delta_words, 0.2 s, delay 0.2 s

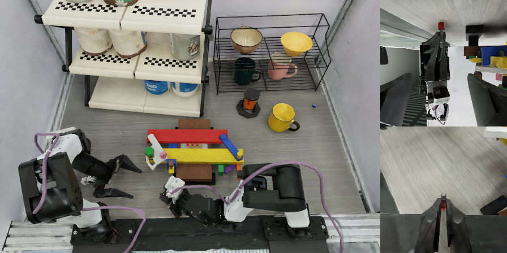R -101 916 297, -83 25 50, 51 -1 86, 6. L -197 855 321, 68 71 -16, 24 -1 97, 80. Camera 953, -1 85 53, 100 1 0

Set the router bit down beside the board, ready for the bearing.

R right 0 tipaway 0 open 26 L tipaway 0 open 1
